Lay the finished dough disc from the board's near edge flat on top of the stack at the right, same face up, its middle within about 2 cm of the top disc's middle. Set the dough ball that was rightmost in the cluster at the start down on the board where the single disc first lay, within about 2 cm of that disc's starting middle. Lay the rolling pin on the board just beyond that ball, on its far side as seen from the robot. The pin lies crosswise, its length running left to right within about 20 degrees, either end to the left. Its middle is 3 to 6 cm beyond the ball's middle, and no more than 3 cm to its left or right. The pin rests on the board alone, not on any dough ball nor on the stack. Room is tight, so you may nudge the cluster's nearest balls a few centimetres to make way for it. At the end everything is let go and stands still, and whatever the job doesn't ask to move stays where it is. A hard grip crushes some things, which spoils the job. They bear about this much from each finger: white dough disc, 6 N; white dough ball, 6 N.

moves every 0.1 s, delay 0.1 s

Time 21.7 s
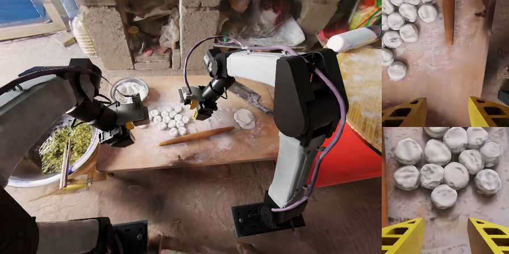C560 R510638344454588488477501597039 L466620310540591511528500404038

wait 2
R497505499
R493511497
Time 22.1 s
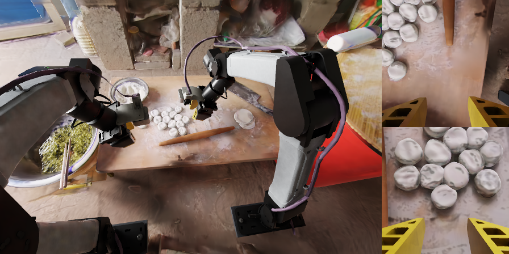C560 R510638344454588489477500597039 L466620310540591511528500404038

R490515495
R488516496
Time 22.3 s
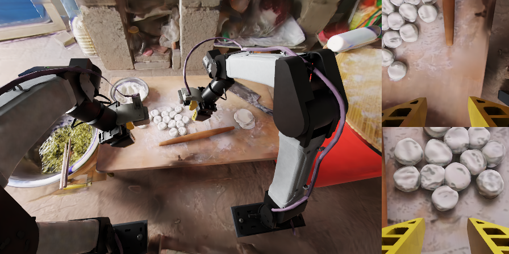C560 R509639343454588489477501597039 L466620310540591511528500404038

R490514498
R492511501
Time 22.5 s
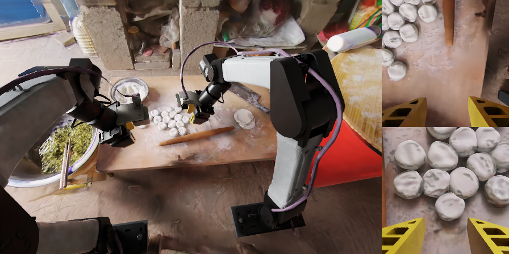C560 R507642341454588487476502597039 L466620310540591511528500404038

R493509501
R493508502
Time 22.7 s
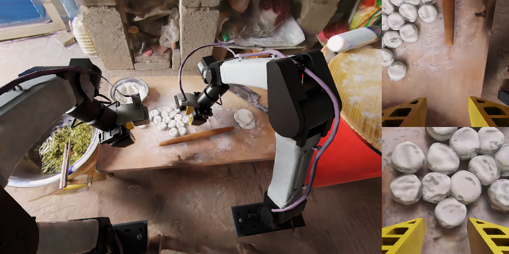C560 R506644341454588488476501597039 L466620310540591512528500404038

R493509501
R494509500
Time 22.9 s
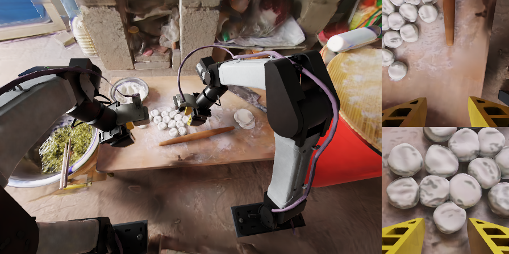C560 R505645341454588488476501597039 L466620310540591512528500404038

R495508500
R497505501
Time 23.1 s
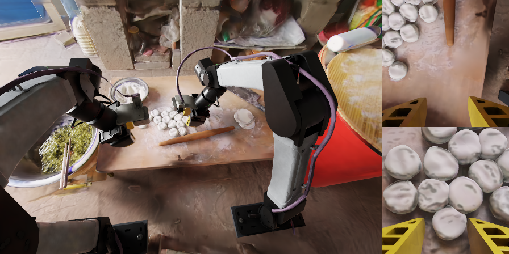C560 R504646341454588488476501597039 L466620310540591512528500404038

R498503502
R499502502
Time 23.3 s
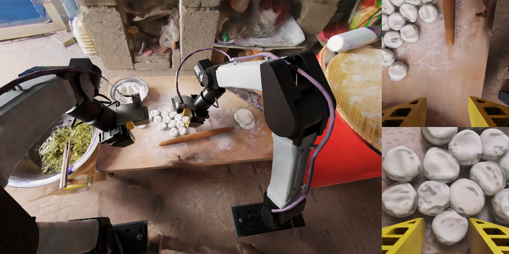C560 R504647341454588488476501597039 L466620310540591512528500404038

R500502501
R500502501
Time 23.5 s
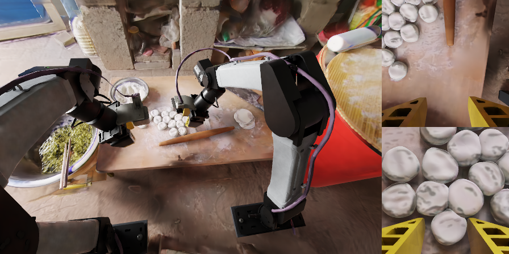C560 R503647341454588488477501597039 L466620310540591512528500404038

R500502501
R500502501
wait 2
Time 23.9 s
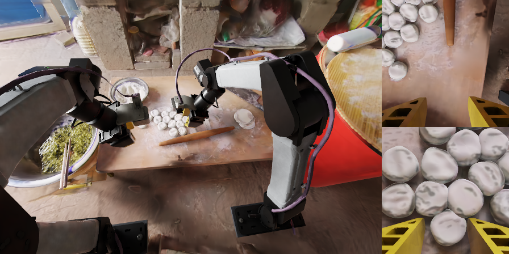C560 R503647341454588488477501597039 L466620310540591512528500404038

hold
R500500501500500499483
R500500502500500499483
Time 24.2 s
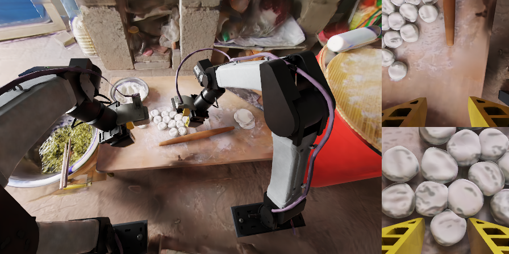C560 R503647341454588488477501597035 L466620310540591512528500404038

R501500502500500499491
R501500502
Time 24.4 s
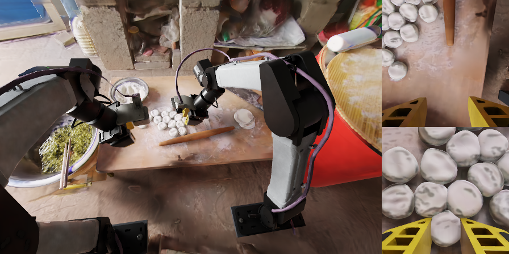C560 R503647341453588488477500597024 L466620310540591512528500404038

hold
R501500502
R503492502
